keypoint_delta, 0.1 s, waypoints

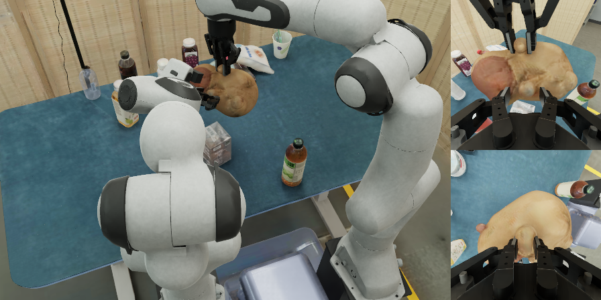R -9 919 992, 2 98 -22, 62 -18 -76, 24. L -53 962 922, 50 63 59, 79 -4 -62, 49. Camera 1277, 0 80 61, 100 0 0

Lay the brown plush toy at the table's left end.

R499500500515496484485504520 L508504513499500501506500496
